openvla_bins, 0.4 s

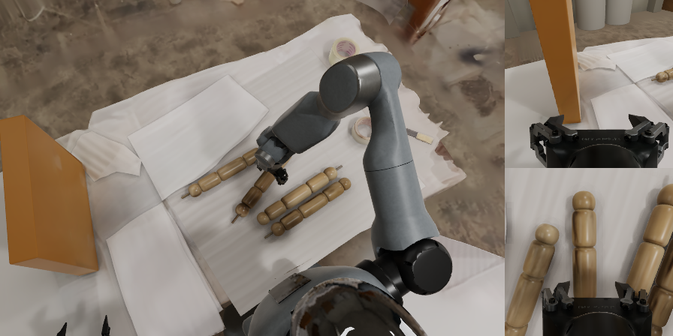R 60 28 1280, 1 31 95, 78 59 -20, 74. L -435 396 1000, -16 -59 79, 98 -16 8, 102. Camera 1306, 0 -31 -95

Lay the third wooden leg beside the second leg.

124 126 129 128 126 126 191 128 128 128 128 128 128 255
